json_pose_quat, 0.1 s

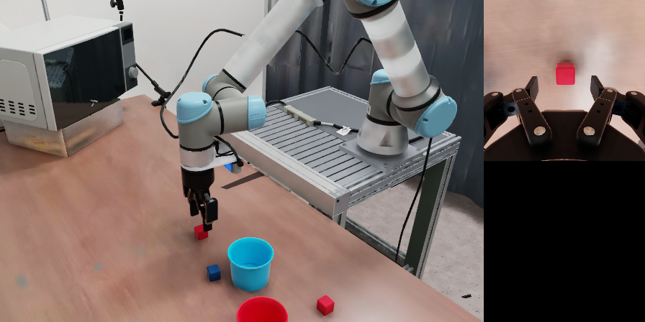R 624 -42 50, -1 0 -100, -11 -99 0, 69. Camera 1054 710 713, -51 -70 -50, -81 59 0
{"arm": {"position": [0.624, -0.042, 0.050], "rotation": [0.002, -0.999, 0.054, 0.004], "gripper": 0.069}}

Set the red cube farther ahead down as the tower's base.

{"arm": {"position": [0.625, -0.044, 0.040], "rotation": [0.000, -0.999, 0.054, -0.001], "gripper": 0.056}}
